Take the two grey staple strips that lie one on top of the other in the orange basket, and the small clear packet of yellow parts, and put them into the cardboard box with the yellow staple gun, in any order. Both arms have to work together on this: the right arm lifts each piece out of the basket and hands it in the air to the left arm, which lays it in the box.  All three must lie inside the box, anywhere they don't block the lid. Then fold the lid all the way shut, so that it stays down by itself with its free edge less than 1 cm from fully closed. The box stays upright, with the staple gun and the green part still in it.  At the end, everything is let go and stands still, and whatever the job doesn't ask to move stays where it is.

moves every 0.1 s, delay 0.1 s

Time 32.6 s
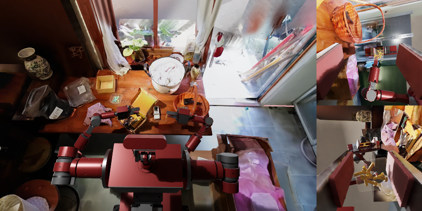C560 R519775391403505523505600502036e548800315 L469776397597511523514402486058e362805322

R488500507 L509500498499501498500
R487500508499501501490 L510500498499501498500
R488500508 L510500499499501498500
R488500507500501501490e498500498 L510500499499502498500
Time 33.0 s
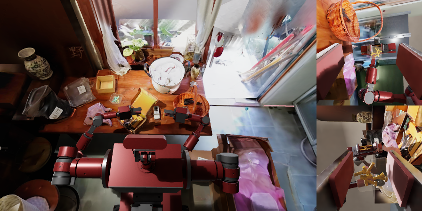C560 R514775394403504524504600501036e545799315 L473776397597508522511402487058e364806322

R488499507 L509499498499502497500
R488500507499500501490 L509500498
R489500507 L509500498499501498500
R490500506 L508500499
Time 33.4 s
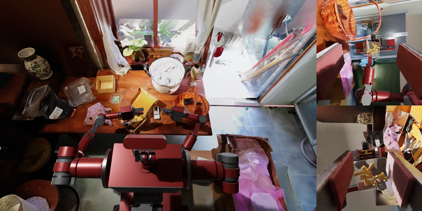C560 R509775397403503524503600500036e544798314 L477776396598506519508401488058e367807322

R491500505500501501490 L507500499499501498500
R491500505 L506500499
R492500505 L506500499499501499500
R493500504 L506500499
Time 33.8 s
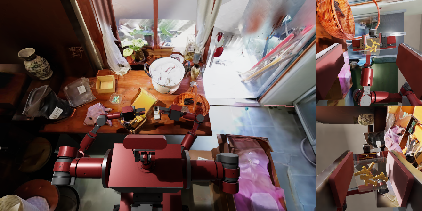C560 R505775399403502525502600500036e542797315 L480776395598504518506401489058e369807322

R494500503 L505499499499501499500
R495500503499501501490 L504499499
R495499503 L504500499500501499500
R495500503 L504500499
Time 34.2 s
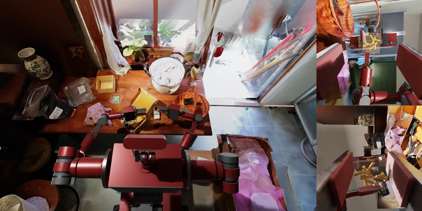C560 R503775401403501526501600500036e541796315 L482776395599503517505401490058e371808323

R496500503 L503500500499500499500
R497500502 L502500500
R497500502 L502500500
R497500502 L503500500
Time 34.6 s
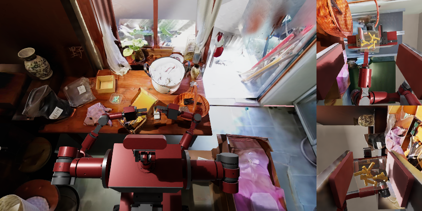C560 R501775402403501526501600499036e540796315 L483776395599502516503401491058e372808323

R497500502 L503500499500501499500
R497500502 L502500499
R498500501
R498500501 L502500500
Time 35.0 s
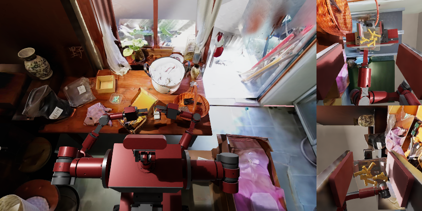C560 R500775402403501526501600499036e539796315 L484776394599501515503400491058e373808323

R498500502 L502500500
R498500502 L502500500499500499500
R497500501 L502500500
R497500501 L502500499
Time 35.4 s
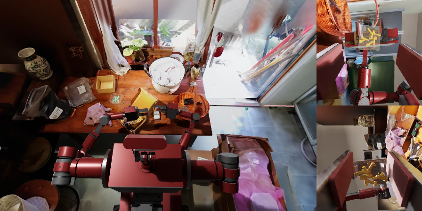C560 R499775403403501526501600499036e539795315 L485776394599501516502400491058e373808323

R498500502 L502499499
R498500502500500501490 L502499500
R498500501 L502500500500501499500
hold
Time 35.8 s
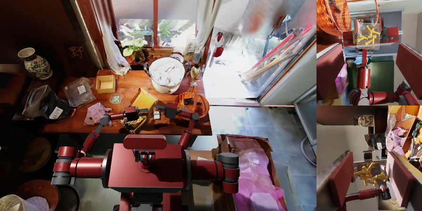C560 R498776404403501526501600499036e539795315 L485776394599500515502400492058e374808323

hold
hold
hold
L504500501
L509501502501500500500
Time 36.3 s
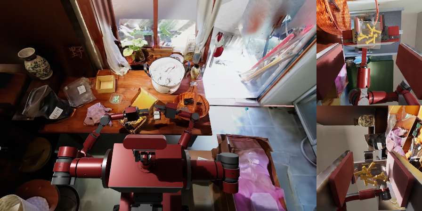C560 R498776404403501526500600499036e539795315 L486776394599500515501400492058e374808323

L510501502502500500500
L509500501
L508500502501500500500
L505500501
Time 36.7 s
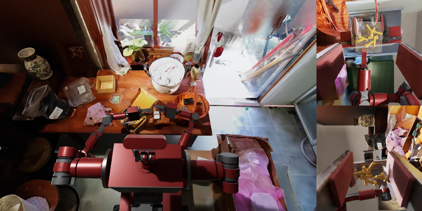C560 R498776404403501526500600499036e539795315 L490776395599499515501400490058e377808324

L504500501501500500494
L505501501501500501494
L506501501
L505500501
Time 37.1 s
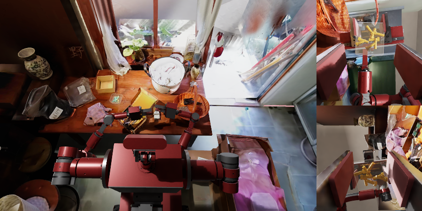C560 R498776404403501526500600499036e539795315 L492777395599500515502401488053e379808324

L504500501501500500500
L504500501
L504500501
L504500501
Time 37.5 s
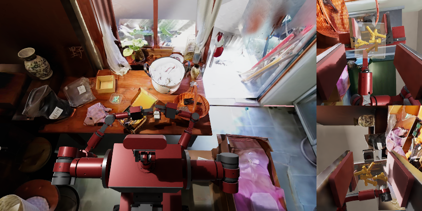C560 R498776404403501526500600499036e539795315 L493777395599500515502401488053e380808325

L503500500
L502500500
L503501501
L503500501
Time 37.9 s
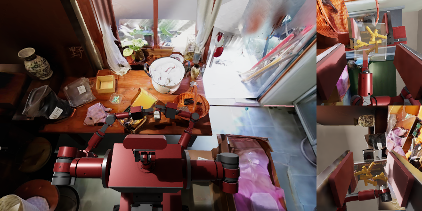C560 R498776404403501526500600499036e539795315 L495777396599500515502401488053e381808325

L503500500
L503500500
L503500501
L503500501
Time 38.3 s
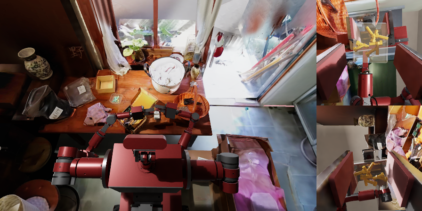C560 R498776404403501526500600499036e539795315 L496777396599500515502401488053e382808326

L503500500
L503500500
hold
hold
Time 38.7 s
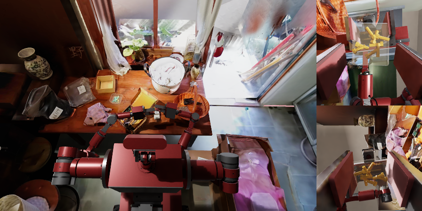C560 R498776404403501526500600499036e539795315 L497777396599500515502401487053e383808326

hold
L500500500501500500471
L500500500501500500471
L500500500500500500487
